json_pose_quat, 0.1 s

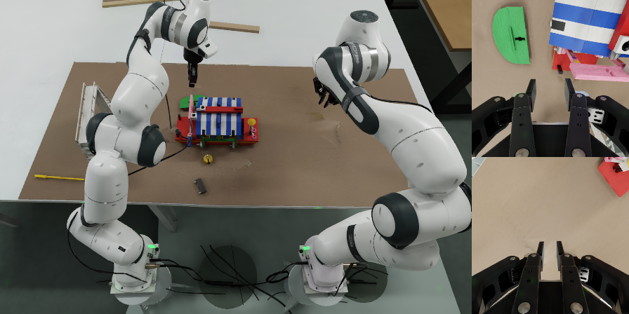R 452 -334 320, 0 0 -100, 71 71 0, 20. L 616 164 237, -13 17 -98, -98 -14 11, 38. Camera -189 -7 1126, 46 -1 -89, 0 -100 2
{"right": {"position": [0.452, -0.334, 0.320], "rotation": [0.001, -0.382, -0.924, -0.002], "gripper": 0.020}, "left": {"position": [0.616, 0.164, 0.237], "rotation": [0.022, -0.747, 0.655, 0.108], "gripper": 0.038}}

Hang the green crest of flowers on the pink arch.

{"right": {"position": [0.452, -0.335, 0.320], "gripper": 0.019}, "left": {"position": [0.656, 0.169, 0.211], "rotation": [-0.046, -0.750, 0.655, 0.082], "gripper": 0.032}}
